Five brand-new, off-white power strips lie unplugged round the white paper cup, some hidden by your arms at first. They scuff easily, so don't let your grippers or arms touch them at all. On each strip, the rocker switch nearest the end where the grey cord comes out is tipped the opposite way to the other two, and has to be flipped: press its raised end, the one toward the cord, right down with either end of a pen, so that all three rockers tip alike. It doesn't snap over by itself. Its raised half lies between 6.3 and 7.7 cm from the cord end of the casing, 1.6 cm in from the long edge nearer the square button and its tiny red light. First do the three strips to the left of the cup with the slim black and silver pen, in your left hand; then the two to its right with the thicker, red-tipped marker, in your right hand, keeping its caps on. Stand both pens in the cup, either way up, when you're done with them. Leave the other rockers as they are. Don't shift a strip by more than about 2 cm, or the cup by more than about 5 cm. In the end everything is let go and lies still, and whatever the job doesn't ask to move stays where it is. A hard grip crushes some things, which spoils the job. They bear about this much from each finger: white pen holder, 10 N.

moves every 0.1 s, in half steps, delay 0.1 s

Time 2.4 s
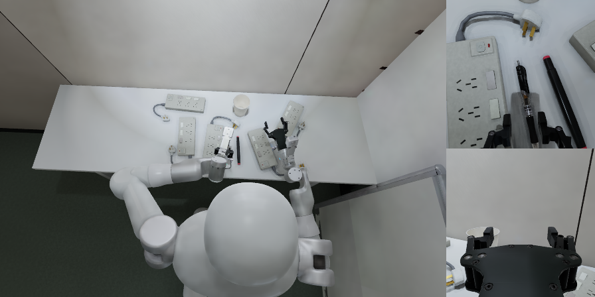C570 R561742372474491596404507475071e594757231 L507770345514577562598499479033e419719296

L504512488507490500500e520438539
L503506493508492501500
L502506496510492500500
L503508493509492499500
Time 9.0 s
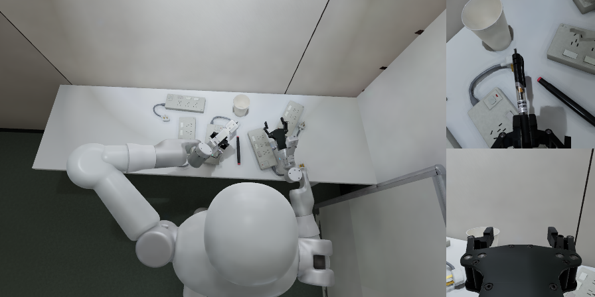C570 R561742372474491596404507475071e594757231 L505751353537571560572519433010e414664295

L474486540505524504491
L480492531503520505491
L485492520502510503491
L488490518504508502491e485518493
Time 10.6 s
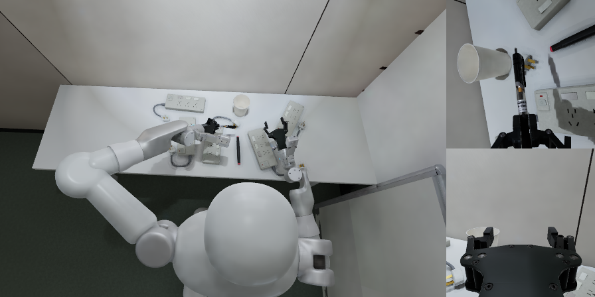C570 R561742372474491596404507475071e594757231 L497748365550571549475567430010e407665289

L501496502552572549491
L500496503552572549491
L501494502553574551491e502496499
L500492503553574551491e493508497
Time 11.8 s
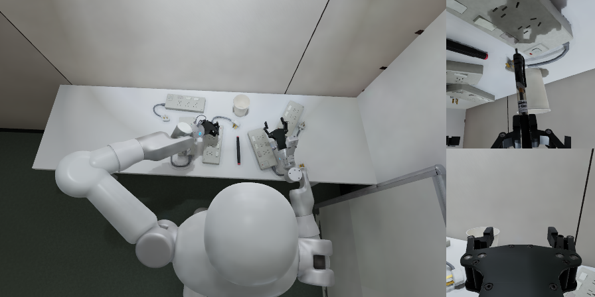C570 R561742372474491596404507475071e594757231 L496748366550571549430500572010e408664289

L503494500
L503494500
L501496502
hold
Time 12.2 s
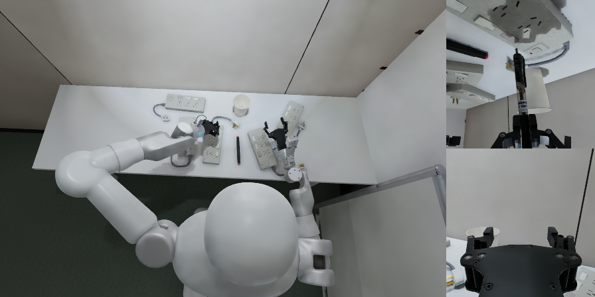C570 R561742372474491596404507475071e594757231 L497748366550571549430500572010e408664290

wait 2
L503504500
L507510503
L506510501e491530504
L503512500e485538503
L501516502
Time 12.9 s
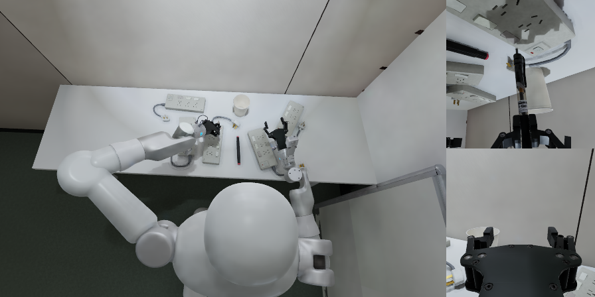C570 R561742372474491596404507475071e594757231 L498748366550571549431499572010e408665290

L500514500
L498512501
L498516501
L498516501e494524502
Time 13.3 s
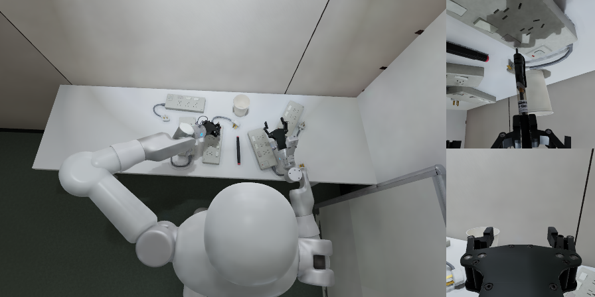C570 R561742372474491596404507475071e594757231 L498750366551571549431500572010e407669291

L496514498e490526500
L495514496
L494516495
L495518493
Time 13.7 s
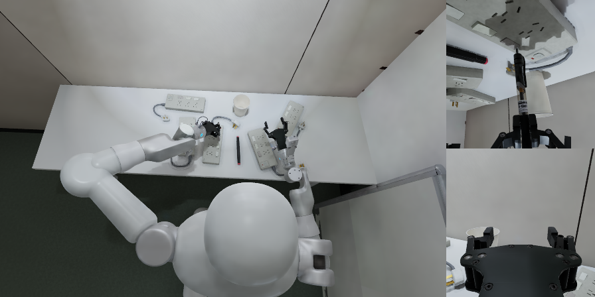C570 R561742372474491596404507475071e594757231 L498752366551571549431499572010e406672291

L494518492
L493520490
L491520491
L490522490
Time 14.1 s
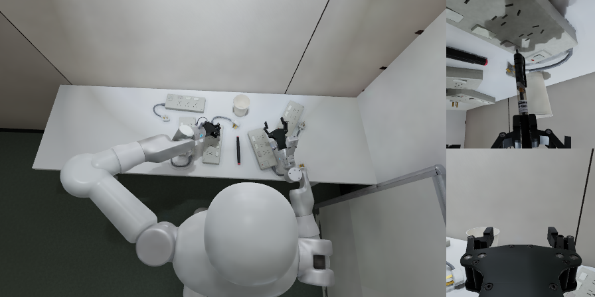C570 R561742372474491596404507475071e594757231 L498753366551570550431499572010e405673291

L492522489
L492522489e493518497
L492524489e493518497
L491526487
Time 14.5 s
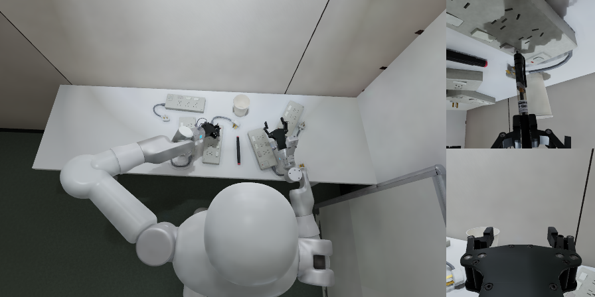C570 R561742372474491596404507475071e594757231 L497753366551570550431499572010e404674290

L500500500500500500491
hold
hold
L499506498
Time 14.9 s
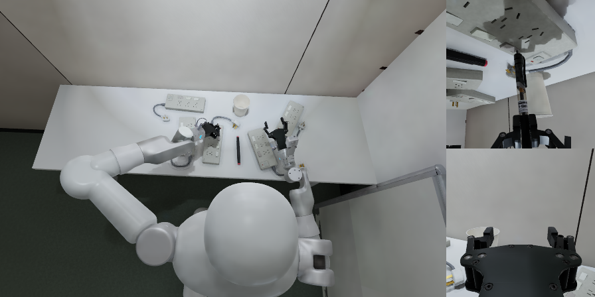C570 R561742372474491596404507475071e594757231 L497753366552569551431499572010e404675290

L499506498
L485480496498498501491
L473456492498496501491
L454452493502492499491
L443460491502488499491
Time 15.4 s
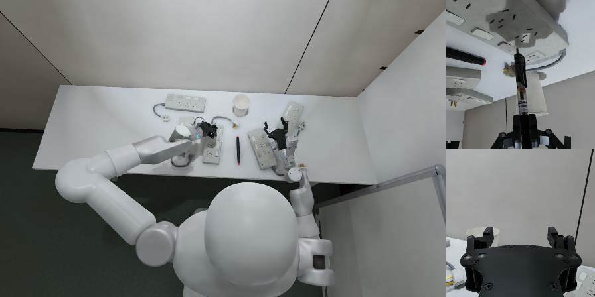C570 R561742372474491596404507475071e594757231 L493749365550570551429499571010e401674286

L432470489500488500491
L458476493502492499491
L454486493502492499491
L442492487499490498491
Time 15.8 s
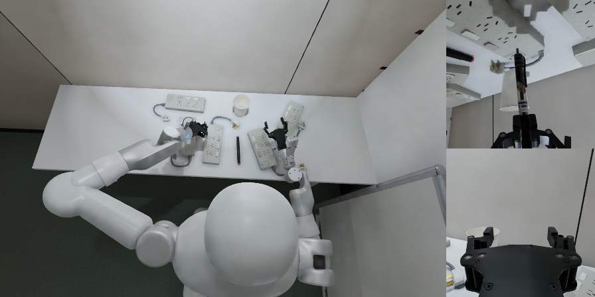C570 R561742372474491596404507475071e594757231 L482744363546571554424499565010e394674277

L428492487499488498491
L455492492502492499491
L454496493502492499491
L440500488500492500491
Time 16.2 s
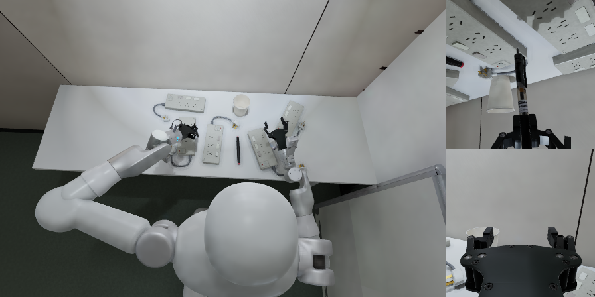C570 R561742372474491596404507475071e594757231 L470744360542571556420500560010e389678267

L430502488500488500491
L454500493502492499491
L464504494502496499491
L467506494500496500491
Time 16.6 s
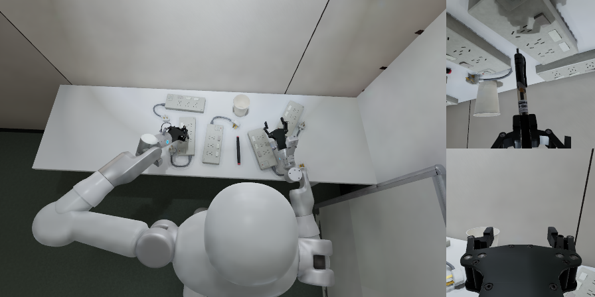C570 R561742372474491596404507475071e594757231 L459745358539571558417500556010e385682259

L467506494
L475504496502496499491
L479504498
L484502499
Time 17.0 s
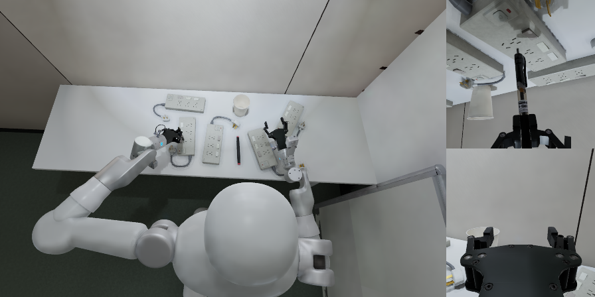C570 R561742372474491596404507475071e594757231 L453747357537572559416500554010e384685254

L486502498
L484502499500498500491
L483502500
L484502501
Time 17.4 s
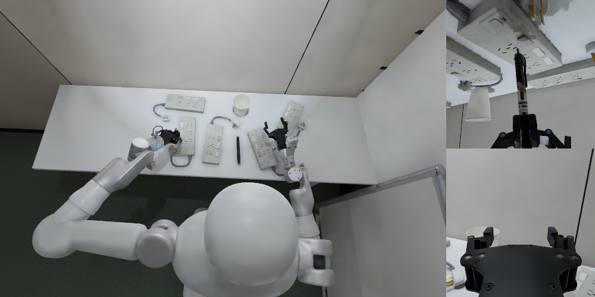C570 R561742372474491596404507475071e594757231 L450748356537572559415500553010e383687252

L488500501
L496498501
hold
hold
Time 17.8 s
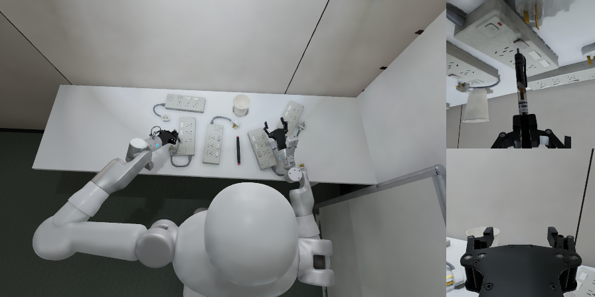C570 R561742372474491596404507475071e594757231 L449748356537572559415500553010e383688250

hold
L500496503
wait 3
L502504503
L503510505
L502516503
L500520500
L500520500
